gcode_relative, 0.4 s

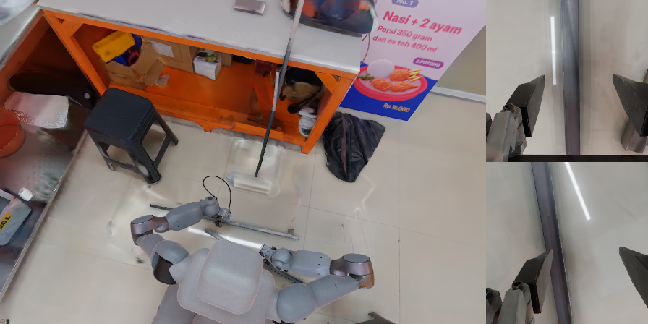R 222 -154 118, 11 15 -98, 97 -24 7, 60. L 330 159 55, 2 -21 -98, -99 -11 1, 61. Camera 5 -3 1787, 39 9 -91, 33 -94 5

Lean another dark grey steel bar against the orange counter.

T1 G91 G1 X-22.4 Y-8.3 Z-45.9 A-4.1 B4.4 C4.0 S60.3
T2 G91 G1 X0.0 Y0.0 Z0.0 A0.0 B0.0 C0.0 S59.6
